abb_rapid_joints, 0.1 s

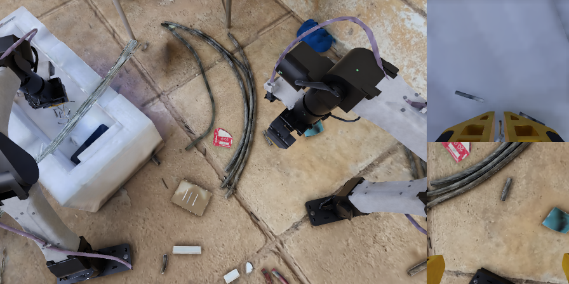R joints 32 78 79 -82 0 0, 210 -223 211, 14 9 -99, 53 -85 0, 94. L joints 5 129 115 -64 -1 -3, 485 398 91, 20 5 -98, 13 -99 -2, 6. Camera -3 -1 796, 33 -4 -94, -21 -98 -3
T_ROB_R: MoveAbsJ [31.6,78.1,79.1,-82.0,0.0,-0.1], vmax, fine, tool0;
T_ROB_R: g_MoveTo 93.7;
T_ROB_L: MoveAbsJ [4.6,129.2,114.6,-63.9,-1.1,-2.6], vmax, fine, tool0;
T_ROB_L: g_MoveTo 5.6;

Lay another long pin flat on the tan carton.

T_ROB_L: MoveAbsJ [4.7,129.9,114.0,-64.3,-0.8,-2.6], vmax, fine, tool0;
T_ROB_L: g_MoveTo 4.7;
